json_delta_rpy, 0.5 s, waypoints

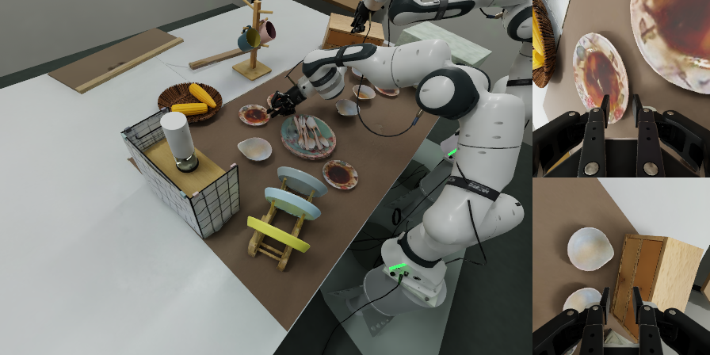R 734 -261 259, 38 -41 -83, 57 -61 56, 30. L 748 284 32, 46 53 -71, -47 -53 -70, 30. Camera 263 988 723, 31 -50 -81, -74 -66 11

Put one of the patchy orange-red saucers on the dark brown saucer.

{"right": {"position": {"x": -0.2, "y": 0.3, "z": 0.0}}, "left": {"position": {"x": 17.9, "y": 7.7, "z": -13.9}, "rotation": {"roll": -0.1, "pitch": 0.0, "yaw": -1.0}, "grip": 0.34}}
